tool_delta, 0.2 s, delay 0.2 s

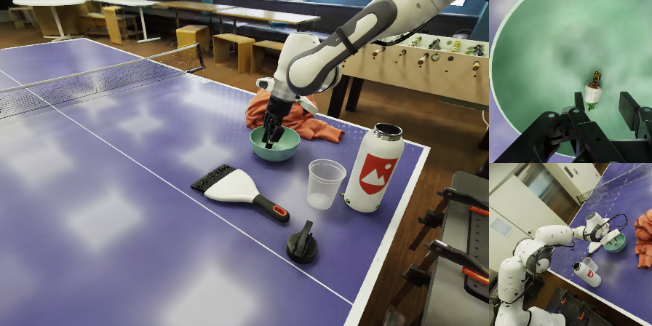R 87 458 760, -22 98 -4, 17 0 -99, 41. Camera 506, 1 58 81, 100 -2 0

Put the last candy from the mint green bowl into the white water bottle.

R498495530501501504501
